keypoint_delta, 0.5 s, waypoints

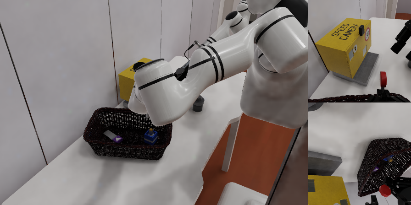R 63 539 875, -73 59 -34, 15 -35 -92, 43. L 2 592 818, 9 65 75, 98 7 -18, 5. Camera 731, 0 58 81, 100 0 0

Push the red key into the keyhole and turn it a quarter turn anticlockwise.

R485511486510505484478474512 L500500500495500501506501499
